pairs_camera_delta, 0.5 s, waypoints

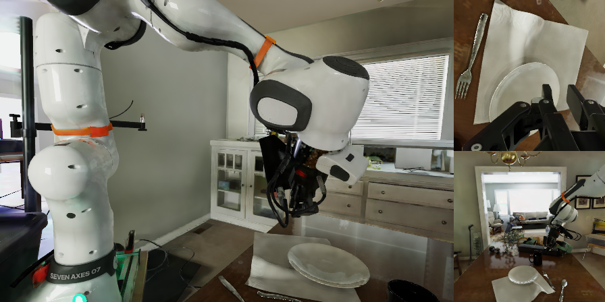R 166 141 540, -3 78 63, 1 -63 78, 24. Camera 410, 2 -100 -8

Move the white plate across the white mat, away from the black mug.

position x=+103 y=+175 z=-20 rotation rx=+23.4 ry=+10.5 rz=-1.5 grip=+1
